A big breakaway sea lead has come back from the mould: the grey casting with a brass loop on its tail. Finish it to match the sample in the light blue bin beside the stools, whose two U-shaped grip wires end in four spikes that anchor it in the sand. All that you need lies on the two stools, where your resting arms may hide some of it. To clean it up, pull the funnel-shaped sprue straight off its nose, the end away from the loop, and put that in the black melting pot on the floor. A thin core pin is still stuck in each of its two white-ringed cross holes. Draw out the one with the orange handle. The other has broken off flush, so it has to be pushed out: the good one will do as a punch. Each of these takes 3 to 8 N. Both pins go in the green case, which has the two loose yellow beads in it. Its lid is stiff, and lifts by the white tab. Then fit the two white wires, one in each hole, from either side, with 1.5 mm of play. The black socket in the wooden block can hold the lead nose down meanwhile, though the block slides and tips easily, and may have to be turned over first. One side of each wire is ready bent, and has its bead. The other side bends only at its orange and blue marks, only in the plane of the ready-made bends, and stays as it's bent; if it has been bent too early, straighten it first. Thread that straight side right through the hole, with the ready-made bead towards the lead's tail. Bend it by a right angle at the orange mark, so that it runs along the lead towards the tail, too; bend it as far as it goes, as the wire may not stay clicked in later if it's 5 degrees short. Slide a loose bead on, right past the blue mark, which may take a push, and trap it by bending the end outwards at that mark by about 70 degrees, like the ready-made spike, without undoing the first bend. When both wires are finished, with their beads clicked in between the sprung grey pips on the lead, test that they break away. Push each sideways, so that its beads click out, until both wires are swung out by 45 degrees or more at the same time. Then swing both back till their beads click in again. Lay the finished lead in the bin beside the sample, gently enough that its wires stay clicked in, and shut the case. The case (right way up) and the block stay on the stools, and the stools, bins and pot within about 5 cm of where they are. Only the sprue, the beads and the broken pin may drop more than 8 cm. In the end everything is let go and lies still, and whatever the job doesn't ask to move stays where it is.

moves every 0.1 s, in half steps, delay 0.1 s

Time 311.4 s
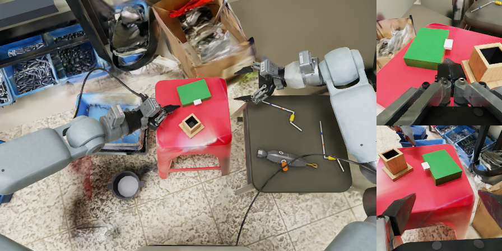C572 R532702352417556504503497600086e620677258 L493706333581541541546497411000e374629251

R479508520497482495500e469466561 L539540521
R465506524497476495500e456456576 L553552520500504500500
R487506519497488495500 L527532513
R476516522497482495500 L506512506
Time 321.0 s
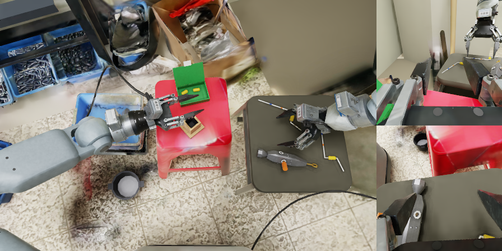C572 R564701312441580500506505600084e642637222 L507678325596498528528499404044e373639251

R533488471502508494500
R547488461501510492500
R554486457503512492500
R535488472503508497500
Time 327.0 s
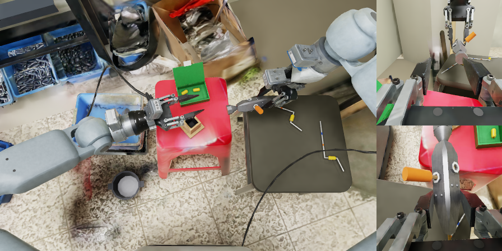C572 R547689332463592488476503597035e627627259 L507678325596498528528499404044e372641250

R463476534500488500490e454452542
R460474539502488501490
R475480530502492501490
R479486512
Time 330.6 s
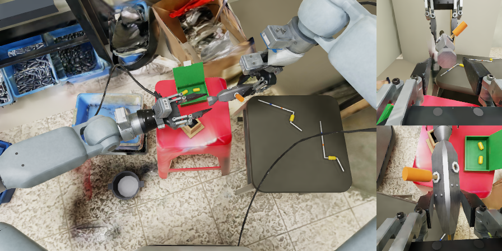C572 R533683337464592484467503594035e613609268 L514679326596498528528499404044e375641255

L508500503500500500460
L499502504500498500466
L499500502500500500475
L499500502500500500475
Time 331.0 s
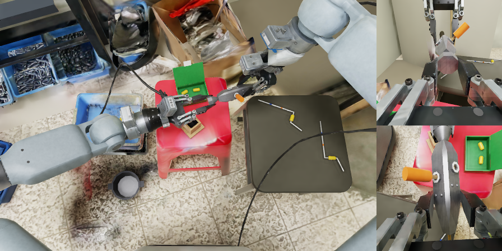C572 R533683336464592484467503594035e613609268 L516678327596498528528499404026e377642258

L499500502500500500475
L481500494
L464502488
R505502504 L443506481499498502490
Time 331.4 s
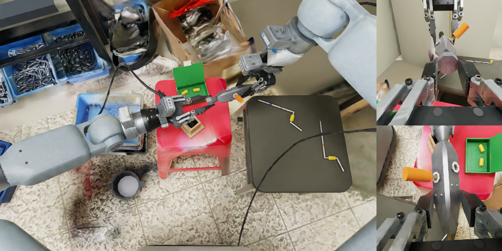C572 R531682336463591483466503594035e613609268 L514678326596497527527499404026e376641256

R514506509 L430512475498496506490
L461504483
L465504478496500505490
L452508467494500511490
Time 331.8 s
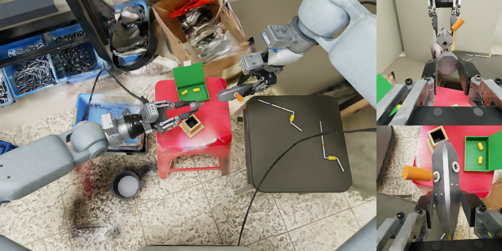C572 R533682337464592484467503594035e613609268 L504680322596501529529499404026e370641245

L435510466496496513490
L465502478498498506490
L465504478498498506490
L452508467496498511490
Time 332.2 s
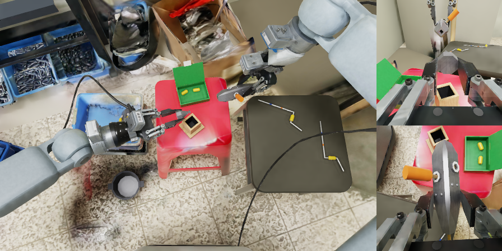C572 R533682337464592484467503594035e613609268 L494682317595508530530498405026e365640231

L435510466494496513490
L465502478498498506490
L465502480498496506490
L451508469497498509490
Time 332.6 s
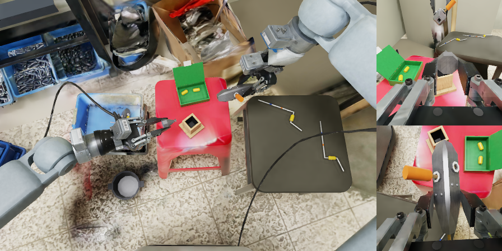C572 R533682337464592484467503594035e613609268 L484684311594516531532497405026e363642216

L437508467496496511490
L464500482498498506490
L465500480498498506490
L451506471496498511490
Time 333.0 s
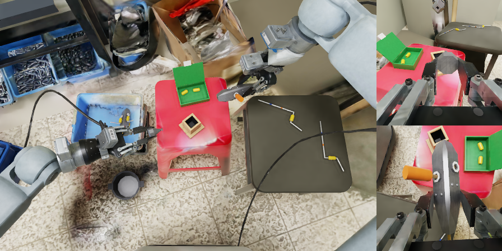C572 R533682337464592484467503594035e613609268 L474686304592524532534497406026e364645200

L437508468496494511490
L464500482500498506490
L464506482497498508490
L450516473496498511490
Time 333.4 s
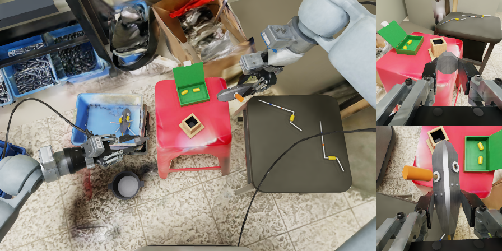C572 R533682337464592484467503594035e613609268 L465688299589530533536497407026e366647189

L436518470496494513490
L462510481497496508490
L468516483497498509490
L458532475494498513490
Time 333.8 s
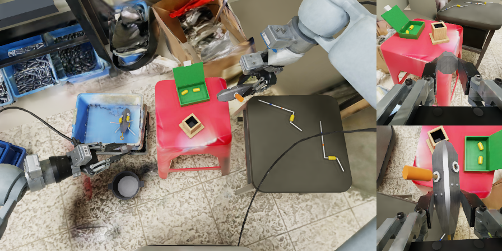C572 R533682337464592484467503594035e613609268 L456691294586538534538497408026e369649179

L446540473493496515490
L467524485497496509490
L474532489497496509490
L472550484494498513490
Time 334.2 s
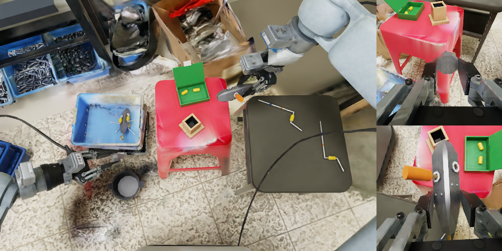C572 R533683337464592484467503594035e613609268 L448699290581548534540497408026e371649173

L465560480491496516490
L477538486493498508490
L486542491495498509490
L485560493494498513490
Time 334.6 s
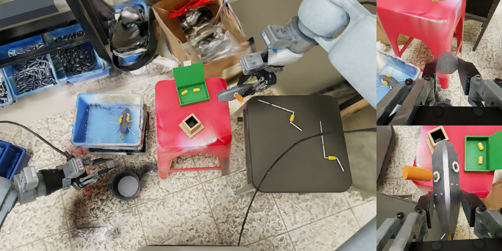C572 R533683337464592484467503594035e613609268 L443708287576555533542497409026e372647172

L485572489491498514490e494500511
L492544491494498506490e498504506
L495542496496498507490
L491560497494498511490
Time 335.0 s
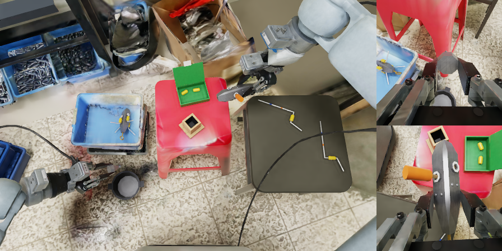C572 R533683337464592484467503594035e613609268 L441719286571563532544496410026e371647174

L491574491491498514490
L494548494493498508490
L498546493494500506490
L491562495494498511490
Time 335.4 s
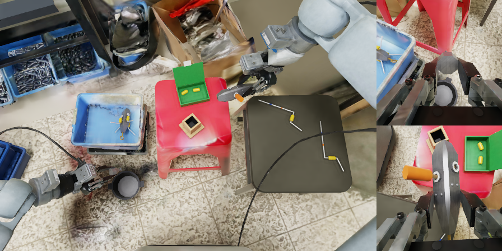C572 R533683337464592484467503594035e613609268 L439730285566569530545496411026e369645178

L491576491491498514490
L494548492493498508490
L494548492493500508490
L489564494494498513490
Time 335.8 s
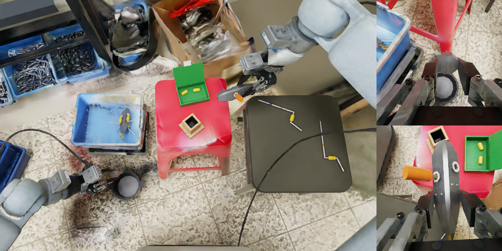C572 R533683337464592484467503594035e613609268 L438742285560575528547496412026e367644185

L491576491491498514490
L495546490494498506490
L494546492496500507490
L491564495495498509490
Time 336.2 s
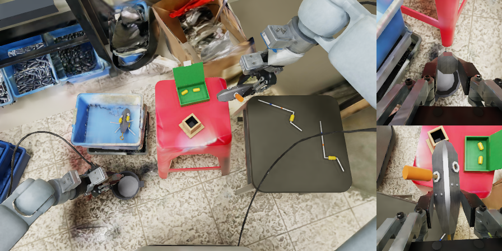C572 R533683337464592484467503594035e613609268 L436753284554580526548496412026e365643193

L492576491492498510490
L494548492496500507490
L496548492497500503490
L497564497497500503490
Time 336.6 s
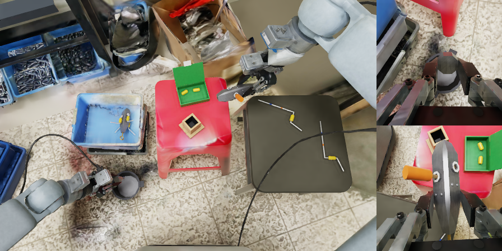C572 R533683337464592484467503594035e613609268 L435765283549584524549497413026e363643204

L494578492494500504490
L494550492
L494550492
L497564497
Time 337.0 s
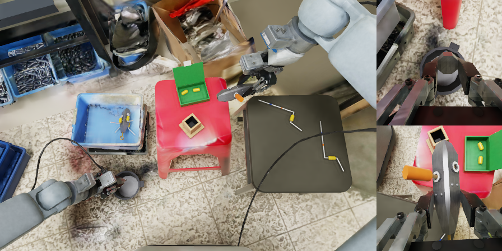C572 R533683337464592484467503594035e613609268 L435776283547585523550496413026e363643218

L496572494e519506608
L492552493499500504490e517500582
L491540497
L496536499
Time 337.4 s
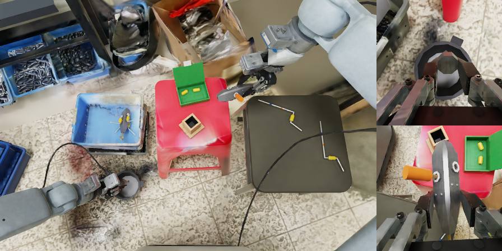C572 R533683337464592484467503594035e613609268 L435787283547585523550496413026e366645234

L497538497
L496530499e521506558
L499524502e522502556
L496520499
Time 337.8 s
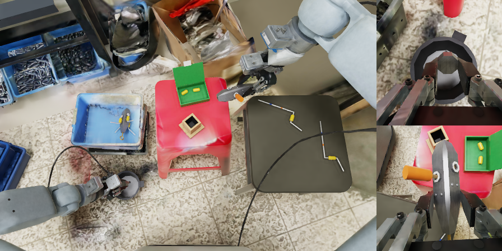C572 R533683337464592484467503594035e613609268 L435794283547585523550496414026e369647242

L496516501
L498516499
L499516502e520502540
L499516502e525502546
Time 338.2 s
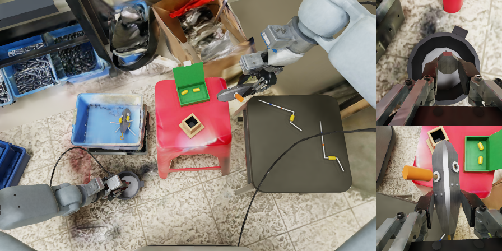C572 R533683337464592484467503594035e613609268 L434797282547585523550496414026e371648247

L496510499
L496504501
hold
hold
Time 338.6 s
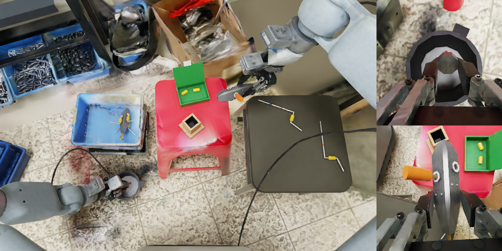C572 R533683337464592484467503594035e613609268 L434799282546586523550496413026e374649252

hold
L499500502500500500517
L499500502500500500517
L500500500500500500515
L500500500500500500505
hold
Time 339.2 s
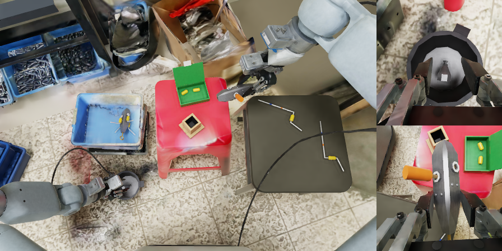C572 R533683337464592484467503594035e613609268 L434799282546586523550496413041e374649252

hold
hold
L500454500
L500408500
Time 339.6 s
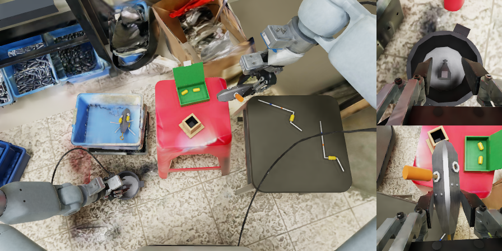C572 R533683337464592484467503594035e613609268 L434797282546586523550496413041e373647250

L505384504
L511382504
L506394506504500495500
L516426509504500493500
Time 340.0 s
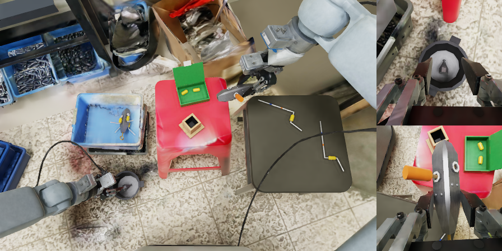C572 R533683337464592484467503594035e613609268 L433777282546586522549496413041e366634232

L518420510505500491500
L515398507506502489500
L508384509509502486500
L509388503509504484500
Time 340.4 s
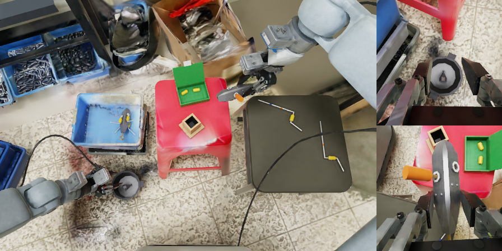C572 R533683337464592484467503594035e613609268 L436758284553581526549496413041e367621225

L515392501510504482500
L515392505511504480500
L515392505511504480500e532432468
L515392507511504480500e527442456
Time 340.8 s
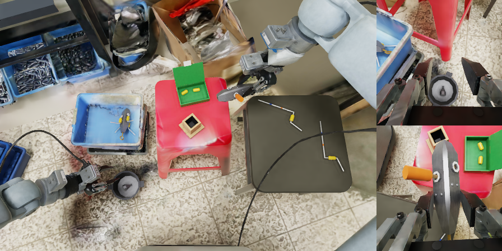C572 R533683337464592484467503594035e613609268 L439734285564571530546496411041e375600226

L516390509511504480500
L519392513509504480500
L525392515509502478500e509480435
L539400521506502475500e493504432
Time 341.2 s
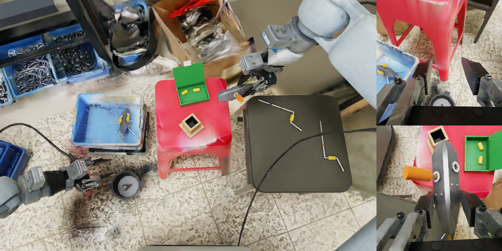C572 R533683337464592484467503594035e613609268 L442712287575558532543495410041e380590218

L551404530501500471500
L567418539496500469500
L578432545491500470500e466552493
L575454540490500473500e461564504
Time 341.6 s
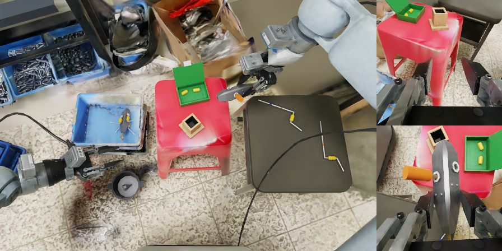C572 R533683337464592484467503594035e613609268 L453694293585541532541484410041e378593211

L568468537491500478500
L563478533488500479500
L539486521494500487500
L539490521491500489500
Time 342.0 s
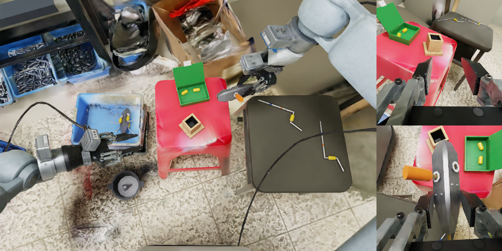C572 R533683337464592484467503594035e613609268 L466687301591529530538471412041e370609213

L553490530486498485500
L564484536486498479500
L539488521494500487500
L535490522494500487500
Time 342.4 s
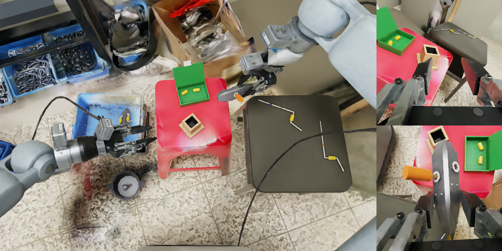C572 R533683337464592484467503594035e613609268 L475686306593523529536460416041e365622216

L526494517494500492500
L537492523490498486500
L553488532487498483500
L540500518491500491500
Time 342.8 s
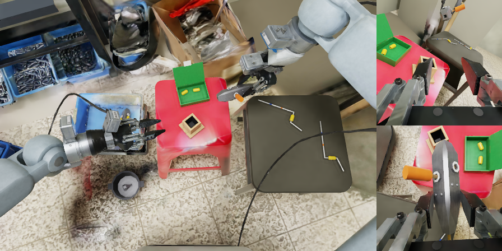C572 R533683337464592484467503594035e613609268 L482683312595515529532452419041e365627223

L540504518491500491500
L551492530489498484500
L565492532487500483500
L539498517491500491500
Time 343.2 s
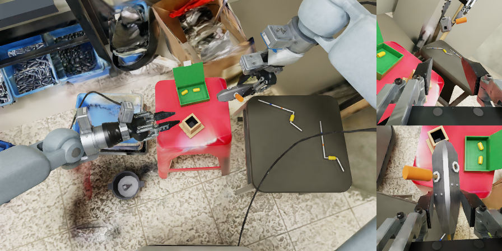C572 R533683337464592484467503594035e613609268 L492681317595508529528442423041e371621239

L540496518491502489500e518510546
L551490530487500483500
L565490534487500481500
L538496519493500489500
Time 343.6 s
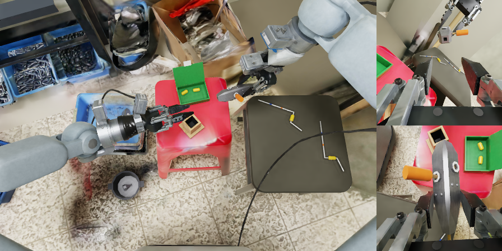C572 R533683337464592484467503594035e613609268 L501680323596500529522433429041e376622252

L539498517494500494500
L554494527494498492500
L556494521496500492500
L549500516
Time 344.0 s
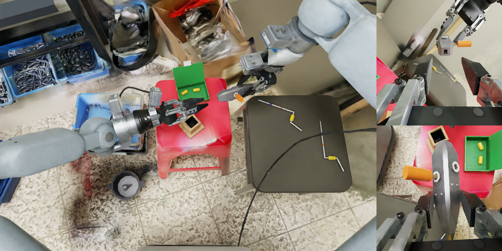C572 R533683337464592484467503594035e613609268 L511679327595495530518429432041e382624262

L545500517
L544498513
L524498510
L521498507
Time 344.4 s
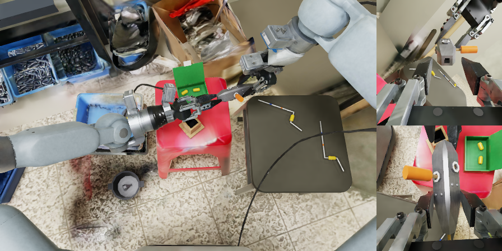C572 R533683337464592484467503594035e613609268 L520679330595495530517428432041e388625269

L522500509
L523500506
L517500506
L515498505
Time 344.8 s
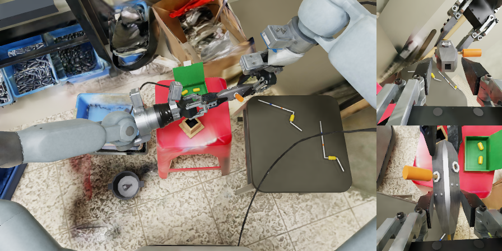C572 R533683337464592484467503594035e613609268 L524679332595495530517428432041e391625272

L515498505
L515498507
L515500505
L509500503
